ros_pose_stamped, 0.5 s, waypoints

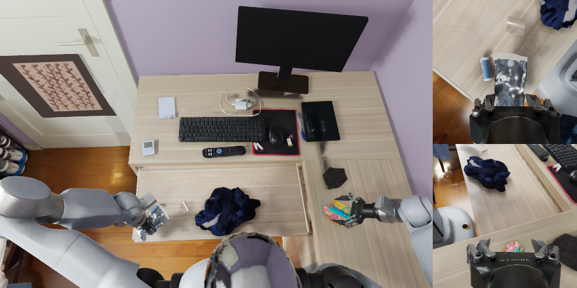R 284 -400 157, 26 56 -78, 93 -35 6, 82. L 272 316 68, 4 -6 -100, -78 -63 1, 61. Camera -9 42 1314, 46 0 -89, -4 -100 -1
right_pose: {position: {x: 0.2837, y: -0.4001, z: 0.1566}, orientation: {x: -0.772, y: -0.545, z: -0.285, w: 0.164}}
right_gripper: {position: 0.0817}
left_pose: {position: {x: 0.2721, y: 0.3157, z: 0.0678}, orientation: {x: 0.901, y: -0.432, z: 0.030, w: 0.019}}
left_gripper: {position: 0.0612}

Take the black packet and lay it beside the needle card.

right_pose: {position: {x: 0.3381, y: -0.2510, z: 0.1833}, orientation: {x: -0.659, y: -0.715, z: -0.183, w: 0.145}}
right_gripper: {position: 0.0824}
left_pose: {position: {x: 0.3230, y: 0.1311, z: 0.1053}, orientation: {x: 0.870, y: -0.468, z: 0.134, w: 0.081}}
left_gripper: {position: 0.0540}
